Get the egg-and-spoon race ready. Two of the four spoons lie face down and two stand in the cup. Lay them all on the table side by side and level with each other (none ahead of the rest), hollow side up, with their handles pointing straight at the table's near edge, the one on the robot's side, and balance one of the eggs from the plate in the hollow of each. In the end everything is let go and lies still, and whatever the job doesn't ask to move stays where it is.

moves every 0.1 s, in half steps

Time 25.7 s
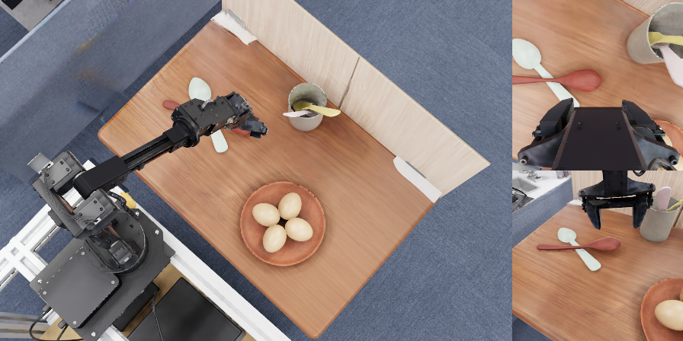C575 R502781343514598516405509531051

R504478502497500500500
R498458501492498503500
R507440505487498505500
R513430507482498509500
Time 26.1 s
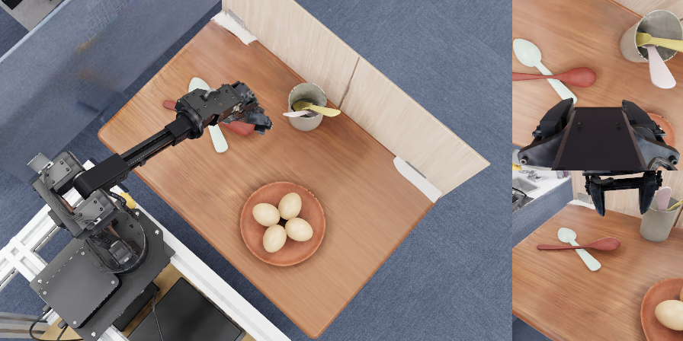C575 R504773343512599509405509531051

R521430511475498510495
R527438512469500509495
R528466516466502509500
R528484516462504507500
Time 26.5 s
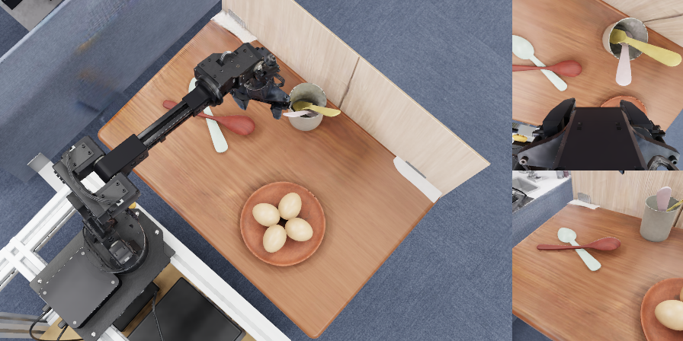C575 R511760345509599488406512531047

R526506517461506508500
R526520517461508505500
R525530516464510503500
R520530515470510503500
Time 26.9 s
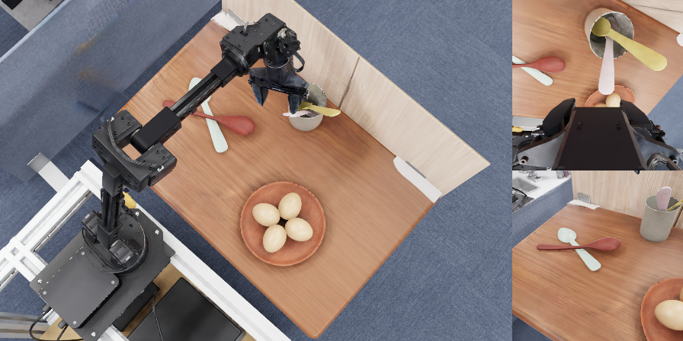C575 R518763347506593463408519534047

R513524510477508503500
R508522507480508503500
R505516506481508502500
R503514508484506502500
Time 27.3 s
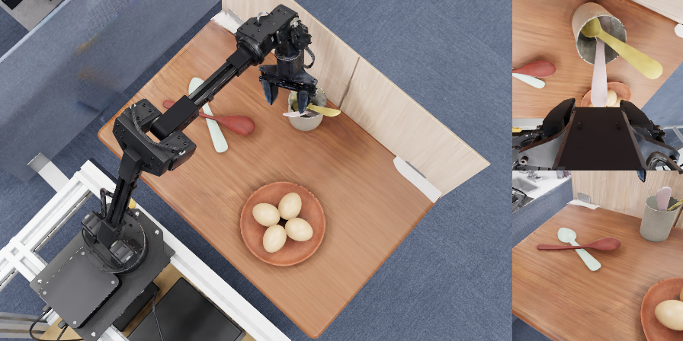C575 R521767348504587452410524537047

R502514506487506503500
R501510504488504501500
R500510503488504501500
R499512506488506501500
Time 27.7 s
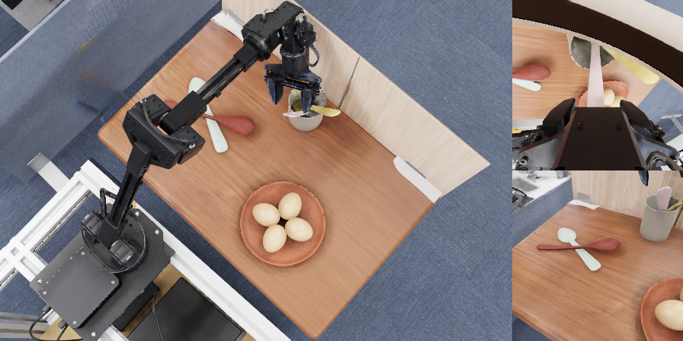C575 R523768349503584446412528538047

R499510506488506501500
R497510502492502503500
R494504502
R493500501
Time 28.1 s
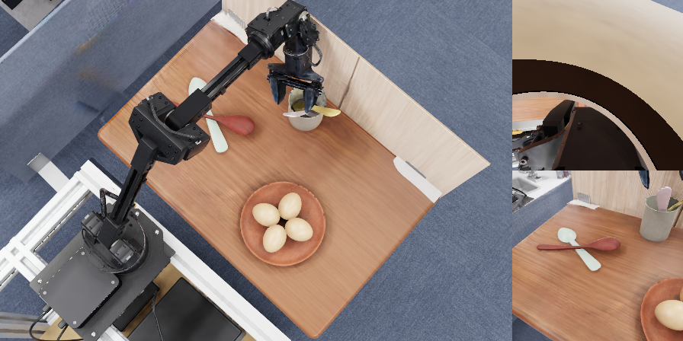C575 R524770349502582443413529539047

R493500501
R493500501
R493502501
R493502501
R496500501
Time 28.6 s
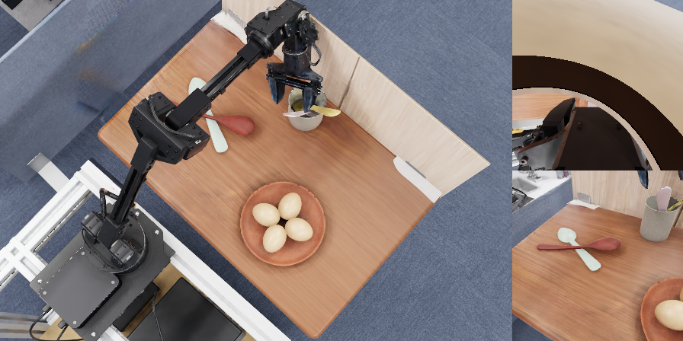C575 R523769350502582443412529539047

hold
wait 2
R498504497500492500500
R498508491500484497500
R499510486500486497500
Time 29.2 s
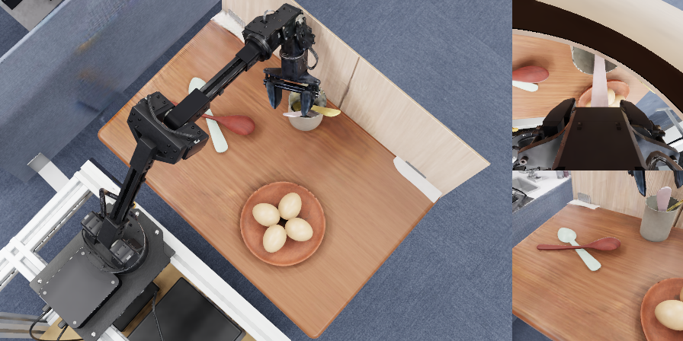C575 R522773348503581441410528534047

R503504485502494496500
R505502486
R506504485
R507500489
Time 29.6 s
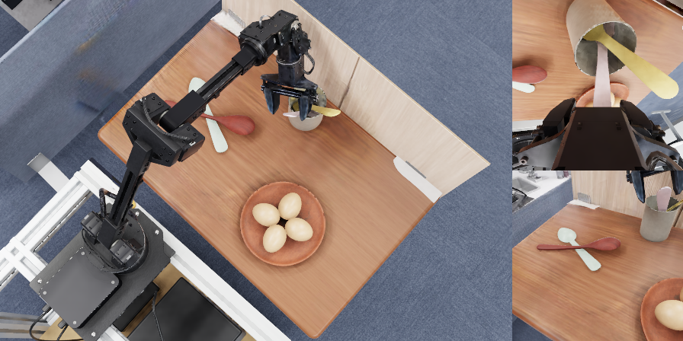C575 R522775347505581441409528531047

R504500489
R504502489
R504504489502500496500
R505498491503502495460
